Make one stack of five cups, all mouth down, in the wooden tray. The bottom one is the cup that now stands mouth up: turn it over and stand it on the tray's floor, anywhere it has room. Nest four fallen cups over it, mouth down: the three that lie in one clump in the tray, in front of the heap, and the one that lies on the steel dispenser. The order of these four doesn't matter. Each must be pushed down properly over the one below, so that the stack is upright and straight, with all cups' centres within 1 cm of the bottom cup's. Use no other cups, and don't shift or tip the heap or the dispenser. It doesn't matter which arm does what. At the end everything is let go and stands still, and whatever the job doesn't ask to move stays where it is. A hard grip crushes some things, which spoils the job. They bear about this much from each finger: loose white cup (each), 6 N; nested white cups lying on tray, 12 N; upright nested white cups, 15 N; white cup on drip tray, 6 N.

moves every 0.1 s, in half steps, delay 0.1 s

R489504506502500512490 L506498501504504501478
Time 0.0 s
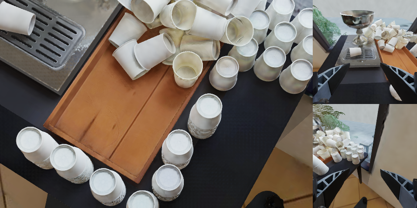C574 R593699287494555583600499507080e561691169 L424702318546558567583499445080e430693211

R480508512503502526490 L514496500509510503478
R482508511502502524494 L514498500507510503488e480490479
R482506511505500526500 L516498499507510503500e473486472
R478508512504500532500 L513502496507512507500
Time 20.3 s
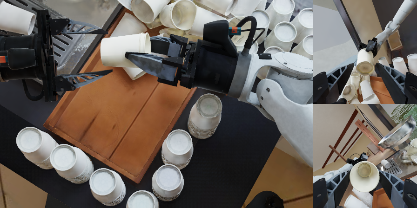C574 R492685322403494524513571569058e593668242 L483686322600501506505541409058e398665244

L512500498
L514500498
L514500498
L514500498
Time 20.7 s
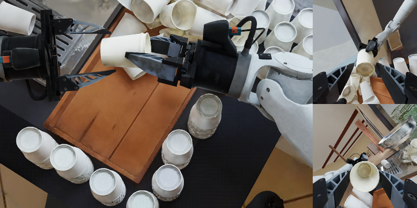C574 R492685322403494524513571569058e593668242 L484687322600501506505541409058e399665244

L514500498
L512500498
L508500499
L506500499
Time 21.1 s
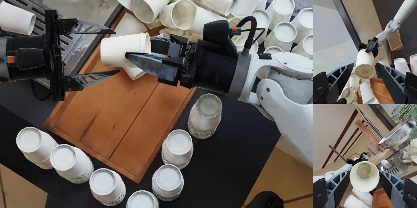C574 R492685322403494524513571569058e593668242 L486687322600501506505541409058e399666244

L504500499
L504500497
L504500497
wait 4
L500500500498498500495
L500500500500498500495
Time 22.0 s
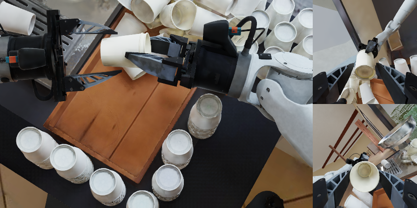C574 R492685322403494524513571569058e593668242 L487686322600501505505540409057e400666245

L498500500500500500494
L496500503500500500494
L498500502500500500494
L500498500500500500494
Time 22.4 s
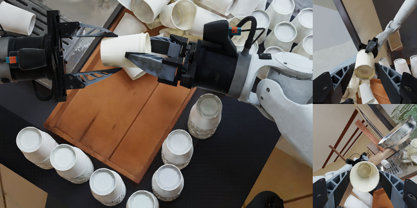C574 R492685322403494524513571569058e593668242 L487687322600501506505540409049e400666244

L500498500500500500494
L500500500500500500494
L500500500500500500495
L500500500500500500495
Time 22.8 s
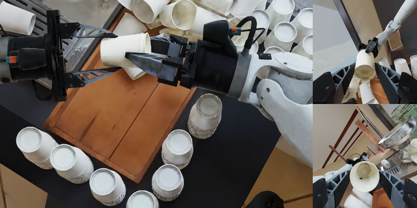C574 R492685322403494524513571569058e593668242 L487687322600501506505540409047e400666244

L500500500500500500507
hold
hold
hold
R500500500500500500514
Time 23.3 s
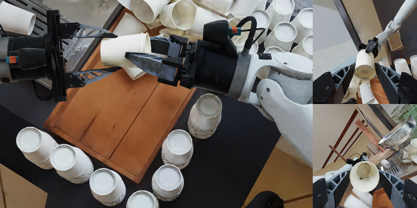C574 R492685322403494524513571569058e593668242 L487687322600501506505540409047e400666244

R500498500500500500513
R500500500500500500508
hold
hold
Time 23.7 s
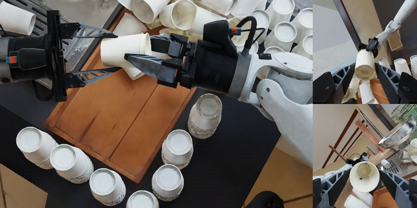C574 R492685322403494524513571569069e594667242 L487687322600501506505540409047e399666244

hold
R511500496502500498500 L505502495501502508500
R523502494503500493500 L508506490504504513500
R532504494503500491500 L508506486505506517500
R532502494503500491500 L506508487505506517500
R529504493506498489500 L506508489507508519500
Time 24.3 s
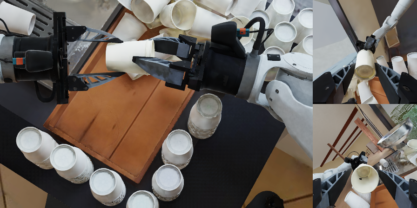C574 R496686321403497524516569571069e596666240 L489688320600510503498543410047e398664245

R531504492508498486500 L506512489506508521500
R532504494508498486500 L508510488506508521500
R522502496505500491500 L505506491504504513500
R522502496504500489500 L503510491505506517500
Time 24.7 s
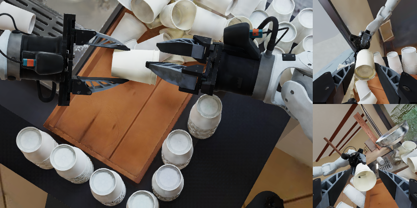C574 R501687320403504523520564574069e600663239 L491690318597523498488545412047e397662246

R525506493505498485500 L503520491507508525500
R526504497506498487500 L503512493508508521500
R526504497506498487500 L501514494508510521500
R527506493507498484500 L499522494509512527500
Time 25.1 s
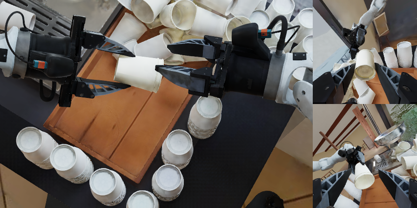C574 R505688319403512522525559576069e603660237 L491693316593537495477547415047e397660248

R522502496506500489500e512496488 L502512498507508519500
R524504498506500487500e512496488 L504512497508510521500
R525508493507498484500 L503524495509512529500
R520506496504500489500 L508510499507508515500
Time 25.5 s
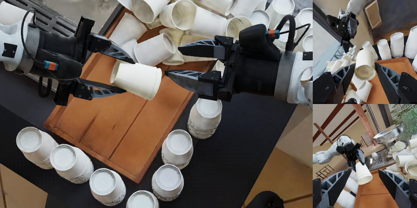C574 R510689318405520522530553580069e606658235 L490698315584554491462546419047e398659251

R520504496504500489500 L508510497507510515500
R524506496507498484500 L501524496511514527500
R530506497509498484500 L507522495513516530500
R530504497507500484500 L507520493513514530500
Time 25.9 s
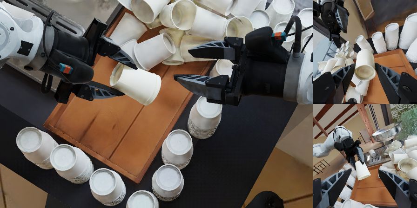C574 R514690317407528522534546582069e608655234 L490702315573568489448543426047e400659255

R530506495507500484500 L507520493513514528500
R530506495507498482500 L506520491513516528500
R530506495507498482500 L508520488513516528500
R528502497507498484500 L510520488513516528500
